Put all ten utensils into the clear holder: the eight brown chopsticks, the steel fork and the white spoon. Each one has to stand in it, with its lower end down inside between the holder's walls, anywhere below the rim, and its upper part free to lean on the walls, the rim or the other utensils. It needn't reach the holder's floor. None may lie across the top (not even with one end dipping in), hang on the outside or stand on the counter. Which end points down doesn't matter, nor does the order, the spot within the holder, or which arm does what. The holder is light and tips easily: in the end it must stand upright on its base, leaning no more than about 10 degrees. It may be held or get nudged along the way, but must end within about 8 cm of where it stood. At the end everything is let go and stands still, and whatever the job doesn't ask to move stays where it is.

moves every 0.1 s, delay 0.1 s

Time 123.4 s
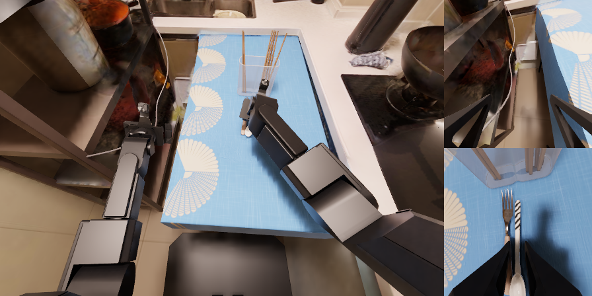C560 R528632362496585552597516480019e570594274 L439629351491552585599514502099e434606232

R502502499500500500487
R502502499500500500493
R502502499500500500493
R501502499500500500493
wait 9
R500496500
R500490500
R507488495
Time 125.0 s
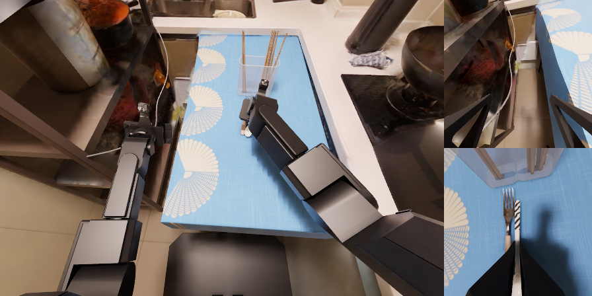C560 R528632361495586551596517480007e571594273 L439629351491552585599514502099e434606232

R515487492
R526489486
R531490482
R531491481
R529492483
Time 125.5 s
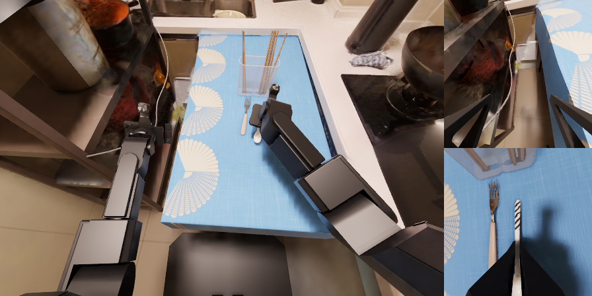C560 R537631353495586550597517480007e578596267 L439629351491552585599514502099e434606232

R522492488
R518493492
R508495499
R503497503
R501498505
